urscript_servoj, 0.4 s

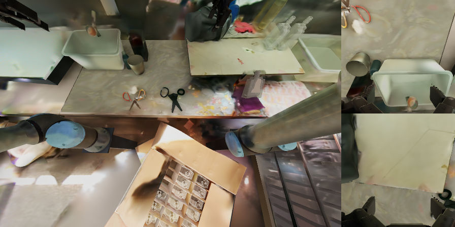R joints 99 -83 84 -103 -81 -86, 562 -207 356, 18 19 -97, -98 -10 -20, 88. L joints 72 -127 112 -104 -82 -14, 375 533 435, 50 0 -87, 1 100 1, 88. Camera -71 1 648, 38 1 -92, 1 -100 -1
servoj([1.7311, -1.4472, 1.4585, -1.8046, -1.4139, -1.5012]) # right
rq_move(0) # right
servoj([1.2542, -2.2197, 1.9585, -1.8220, -1.4262, -0.2484]) # left
rq_move(0) # left

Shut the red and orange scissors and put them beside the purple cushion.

servoj([2.0290, -1.1990, 1.3126, -1.8425, -1.4717, -1.7485]) # right
